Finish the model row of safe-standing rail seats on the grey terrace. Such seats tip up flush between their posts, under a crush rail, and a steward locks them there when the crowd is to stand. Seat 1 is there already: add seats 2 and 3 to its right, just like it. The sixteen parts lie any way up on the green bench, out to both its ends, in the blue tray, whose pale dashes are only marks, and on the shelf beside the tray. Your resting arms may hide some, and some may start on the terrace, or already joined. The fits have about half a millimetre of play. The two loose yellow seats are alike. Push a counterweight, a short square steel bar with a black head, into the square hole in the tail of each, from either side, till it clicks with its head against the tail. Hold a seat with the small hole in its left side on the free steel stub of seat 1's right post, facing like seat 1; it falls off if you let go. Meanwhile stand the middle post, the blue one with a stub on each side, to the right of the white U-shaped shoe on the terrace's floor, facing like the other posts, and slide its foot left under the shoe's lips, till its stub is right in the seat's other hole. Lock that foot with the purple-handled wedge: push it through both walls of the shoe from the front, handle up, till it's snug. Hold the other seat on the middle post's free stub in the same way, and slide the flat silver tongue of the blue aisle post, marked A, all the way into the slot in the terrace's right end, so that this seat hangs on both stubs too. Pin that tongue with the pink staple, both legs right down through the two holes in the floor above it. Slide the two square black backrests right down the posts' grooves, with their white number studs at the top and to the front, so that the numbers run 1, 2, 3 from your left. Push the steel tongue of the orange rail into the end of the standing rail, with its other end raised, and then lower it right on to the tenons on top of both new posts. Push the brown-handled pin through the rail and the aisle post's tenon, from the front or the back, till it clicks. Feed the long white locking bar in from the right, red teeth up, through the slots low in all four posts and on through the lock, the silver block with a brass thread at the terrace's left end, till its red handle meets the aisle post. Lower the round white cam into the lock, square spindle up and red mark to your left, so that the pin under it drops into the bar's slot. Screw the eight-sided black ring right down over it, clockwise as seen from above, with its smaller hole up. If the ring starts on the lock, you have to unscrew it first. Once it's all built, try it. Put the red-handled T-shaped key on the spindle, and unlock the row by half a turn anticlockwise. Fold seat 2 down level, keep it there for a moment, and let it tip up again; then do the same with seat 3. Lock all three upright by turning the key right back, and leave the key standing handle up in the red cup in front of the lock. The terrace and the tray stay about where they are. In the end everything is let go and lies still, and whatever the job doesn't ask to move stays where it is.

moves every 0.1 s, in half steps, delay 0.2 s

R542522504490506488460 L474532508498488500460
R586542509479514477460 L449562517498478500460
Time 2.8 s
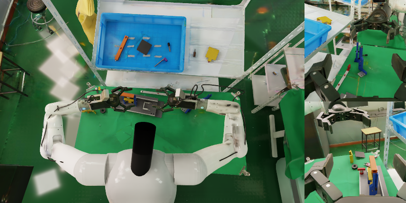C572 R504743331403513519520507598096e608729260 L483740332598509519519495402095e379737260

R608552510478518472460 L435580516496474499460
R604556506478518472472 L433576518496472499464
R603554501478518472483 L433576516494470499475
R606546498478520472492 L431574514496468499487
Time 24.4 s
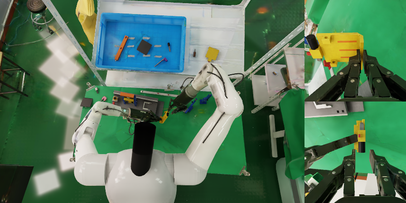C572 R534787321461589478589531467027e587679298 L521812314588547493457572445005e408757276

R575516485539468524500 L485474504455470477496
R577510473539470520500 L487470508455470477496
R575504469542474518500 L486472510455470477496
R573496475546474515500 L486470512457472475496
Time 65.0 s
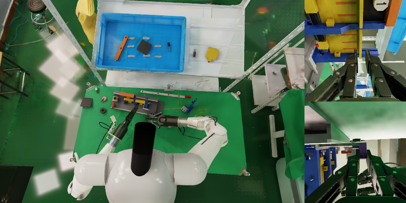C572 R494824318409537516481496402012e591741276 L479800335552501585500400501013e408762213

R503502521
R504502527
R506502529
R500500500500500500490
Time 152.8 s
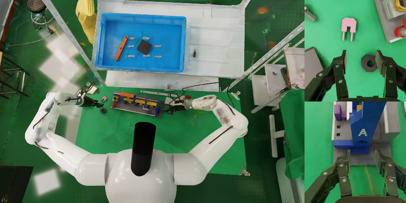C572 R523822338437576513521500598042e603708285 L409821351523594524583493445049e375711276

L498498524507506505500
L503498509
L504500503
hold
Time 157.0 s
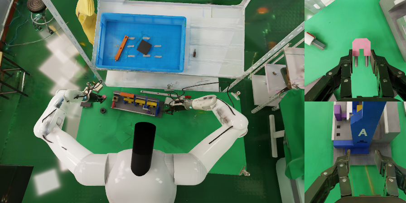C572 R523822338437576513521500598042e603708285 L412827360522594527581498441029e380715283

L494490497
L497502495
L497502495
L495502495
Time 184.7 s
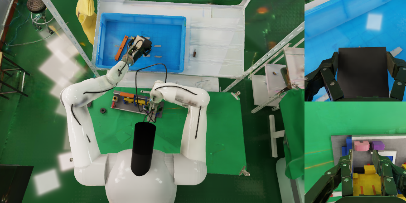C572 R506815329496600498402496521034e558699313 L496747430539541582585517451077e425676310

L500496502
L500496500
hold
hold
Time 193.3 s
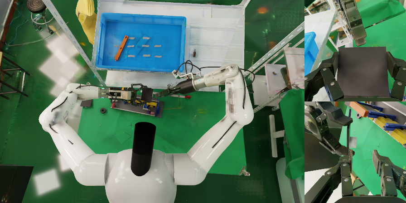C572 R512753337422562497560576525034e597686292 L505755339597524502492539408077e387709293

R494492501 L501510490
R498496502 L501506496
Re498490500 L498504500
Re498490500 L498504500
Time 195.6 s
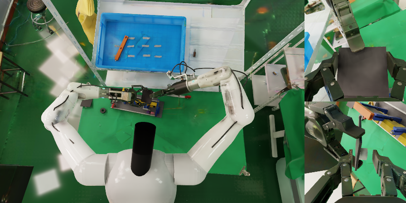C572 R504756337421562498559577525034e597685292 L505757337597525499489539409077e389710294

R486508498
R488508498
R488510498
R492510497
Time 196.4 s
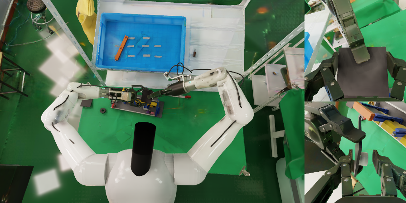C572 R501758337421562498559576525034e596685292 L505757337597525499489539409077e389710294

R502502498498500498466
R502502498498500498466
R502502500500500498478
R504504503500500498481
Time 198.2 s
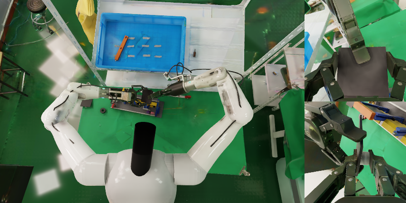C572 R501759337422562497560576525019e596685292 L505757337597525499489539409081e389710294

R492494499500500502483
R496496499500500500483
hold
L494498501
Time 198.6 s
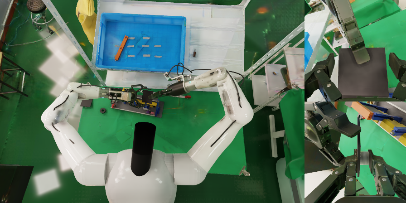C572 R502759337422562497560576525018e596685292 L505757337597525499489539409088e389710294

L486496500
L476494500
L473492502
L477494503
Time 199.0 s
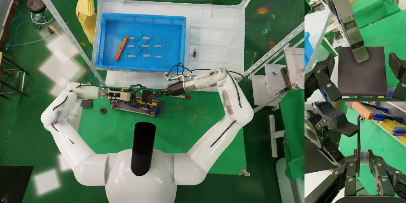C572 R501759337422562497560576525018e596685292 L502757337597525499489539408088e388710294

L488498500
L490500500
L486498500
L484498500
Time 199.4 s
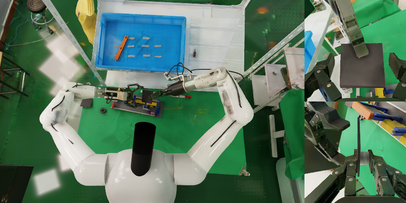C572 R501759337422562497560576525018e596685292 L499756337597525499489539408088e388709293

L484498500
L484498500
L490498500
L496500501
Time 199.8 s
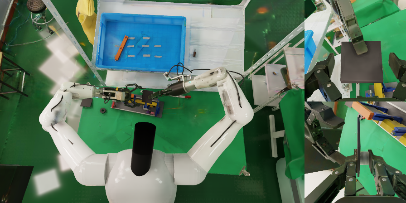C572 R501759337422563497560576525018e596685292 L497755337597525499489539408088e387709293

hold
hold
hold
hold
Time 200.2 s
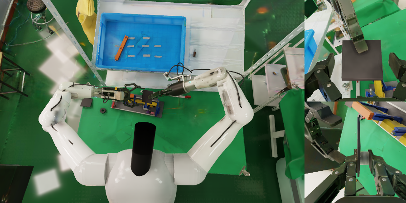C572 R501759337422563497560576525018e596684292 L496755337597525499489539408088e387710292

R503508505523484495490 L499506492504500499500
R507514509548466489490 L500512484507500495500
R508510517555460484490 L497516481505500493500
R509508524553460482490 L498512484505500493500
R507502531551458483490 L498510484507500493500
R509500536551458483490 L498510484507498493500
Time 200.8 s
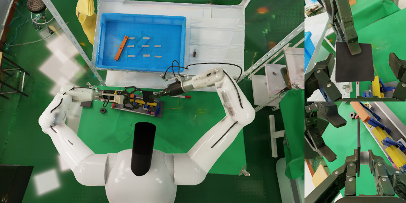C572 R503761340429571501554553565018e596682292 L495758333598522499490543411088e385713290

R510494540553460484490 L494510485505496493500
R508490540553458482490 L490510486503496492500
R506488539553456482490 L486510488503494494500
R502488539551452481490 L484508487503494494500
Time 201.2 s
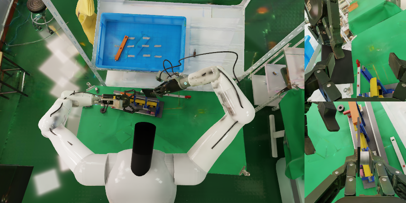C572 R505761346436577508536521591018e594679293 L495760330598518501492547412088e383716286

R501490531549450483490 L481506489505492495500
R498490524547448483490e493504509 L484506487505492495500
R496498512541444482490 L483510489501492494500
R494506499537440479490 L487510494501492494500
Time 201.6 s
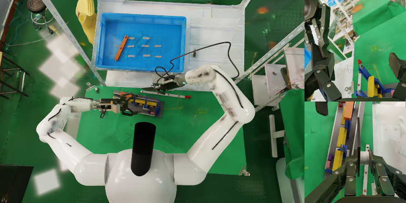C572 R505758354443580516495477597018e592677294 L491762326599513506498551414088e380719280

R494516483531438482490 L491510493499492494500
R494520473526438486490 L495510495495492495500
R496528461518438491490 L496514497495492495500
R496528457513436494490 L496512499495492495500
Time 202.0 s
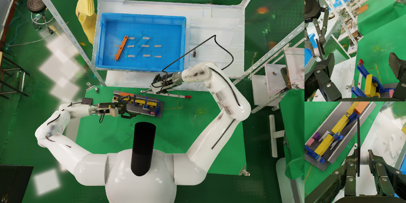C572 R504760352447584513455459579018e589678297 L490764325599510510504550413088e378722276

R498512475516440500490 L496514497495492495500
R498494498521440507490 L496512497497490493500
R499474534531444507490 L496514497495490495500
R496462554540448504490 L496516499493490495500
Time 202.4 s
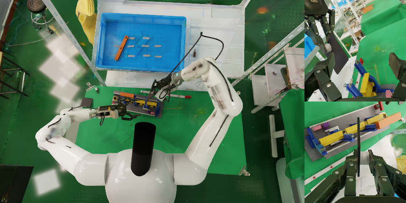C572 R504764347446584500423451542018e583681302 L489766324599507515510547412088e377724273

R493470533541446496490 L498516502495490495500
R492488499534444489490 L500518500494492497500
R494506473529440484490 L500516500494492497500
R497514465527442482490e480468499 L498516502495490495500
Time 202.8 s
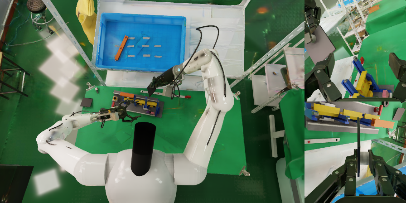C572 R503758353448585501416448486018e574679306 L489770323598504521517542411088e377728269

R501518464527442480490e486464496 L496518499494490497500
R501514470527442482490 L496518499494490497500
R501512480527442482490 L494518501494490497500
R503510490531442480490 L494520501494490497500
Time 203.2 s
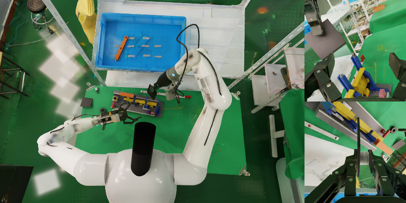C572 R503761346460592499426467442018e570674306 L489773322596503527524538411088e377730266

R500504502533440485490 L494518501496490497500
R495498507534440487490e500470488 L494518501496490499500
R486502498529444496490e518482487 L494520501494490499500
R476506482521444507490 L492520501494490499500
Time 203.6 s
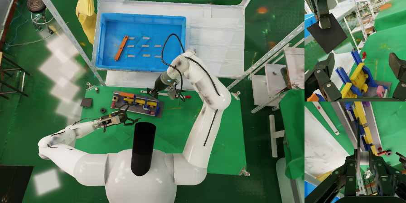C572 R504763346471595506457492410018e569671305 L488777322594502533530535411088e377733263

R467518491509470505490 L492522499494490499500
R455526505502494502490 L492522499494490499500e500514474
R444528510 L494524499494490499500e500514474
R448530510 L494526497494490501500
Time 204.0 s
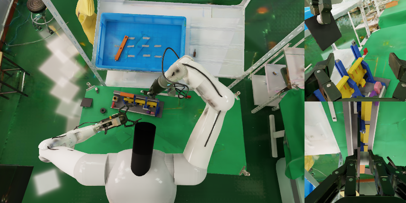C572 R498765345467594507480500402018e571671305 L487781322592503538535532412088e377734260

R452526509 L494522499496492499500
R460522508 L494516499496492499500
R473516506 L498510500496494499500
R479512503 L498508500
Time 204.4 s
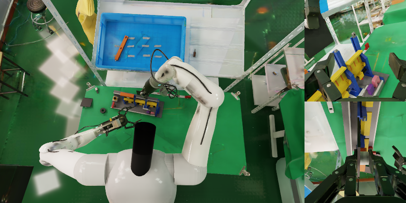C572 R487770347466594507480501402018e562673308 L485786321590504544541528413088e377737256

R492506501 L495506503
R498504500 L497502504
hold
hold
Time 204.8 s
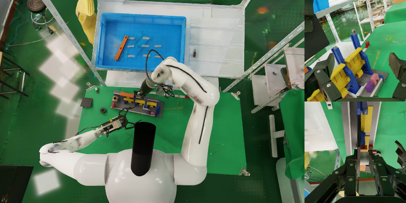C572 R484772347466594507480501402018e560674309 L485787321589505545542527413088e377737255

R501506496
R501512494500502502490
R501512494
R503510496
R500508498
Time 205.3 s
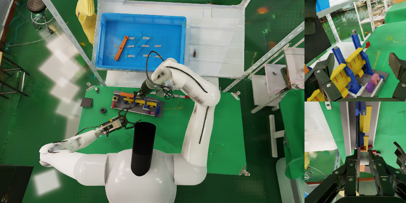C572 R484773346466594507480500402018e561675309 L485787321589505545542527414088e377737255

R502506500
hold
hold
hold
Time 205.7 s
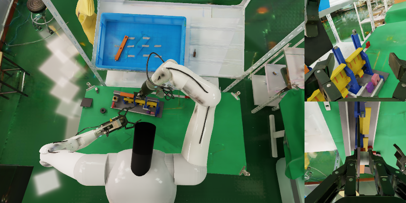C572 R484774346466594508479500402018e561676309 L485787321589505545542527414088e377737255

hold
R502502500
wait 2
R500506498
R500508498
R500510500
R500510500
R500514500
R502516500
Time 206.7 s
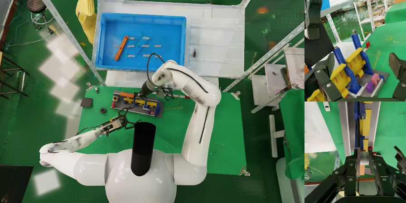C572 R484776346466594507480500402018e562677310 L485787321589505545542527414088e377737255

R502516500
R502510500
R500510500
R500512500
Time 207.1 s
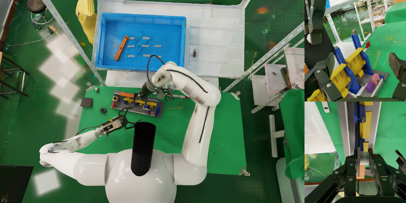C572 R484779346466594507480500402018e562678310 L485787321589505545542527414088e377737255

R502516500
R502510500
R502510500
R500512500
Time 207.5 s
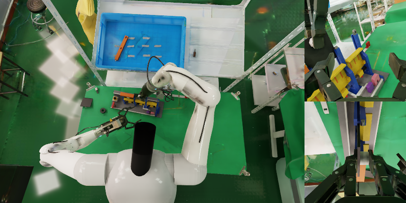C572 R484781346466594507480500402018e562680310 L485787321589505545542527414088e377737255

R500516500
R502512500e504516503
R502510500e506518503
R500512500
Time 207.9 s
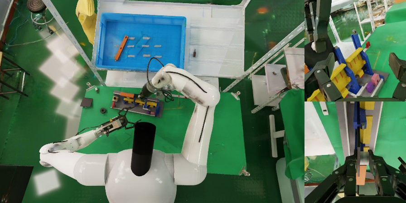C572 R484784346466594507480500402018e563681310 L485787321589505545542527414088e377737255

R500514500
R500510500
R502510500
R502512500
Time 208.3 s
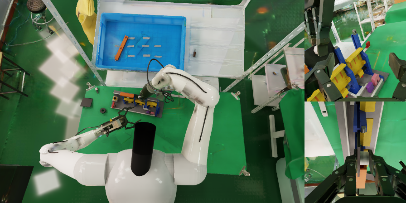C572 R484786346466594507480500402018e563684311 L485787321589505545542527414088e377737255

R502516500
R500512500
R500510500
R500512500
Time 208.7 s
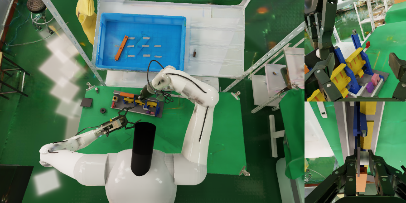C572 R484788346466594507480500402018e563685311 L485787321589505545542527414088e377737255

R502516500
R502510500
R502510500
R500514500
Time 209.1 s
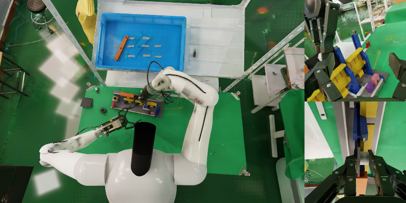C572 R484791346466594507479500402018e563687311 L485787321589505545542527414088e377737255

R502516500
R502510500
R500510500
R500514500
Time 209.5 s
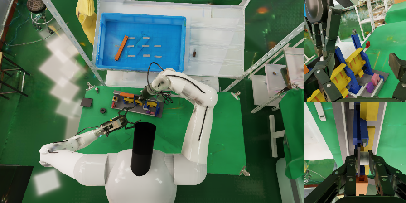C572 R484793346466594507479500402018e563688311 L485787321589505545542527414088e377737255

R502516500
R502510500
R500500500
hold
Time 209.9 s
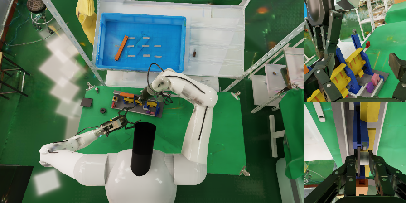C572 R484794346465594507479500402018e563689311 L485787321589505545542527414088e377737255

R500500500
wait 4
R500500500500500500514
R500500500500500500510
R500500500500500500508
hold
hold
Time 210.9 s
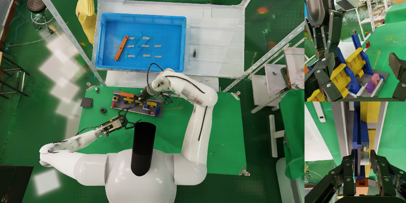C572 R484795346466594507479500402027e563689311 L485787321589505545542527414088e377737255

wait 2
R502492498
R506484499
R510472498
R512464498
R513460496
R513462496
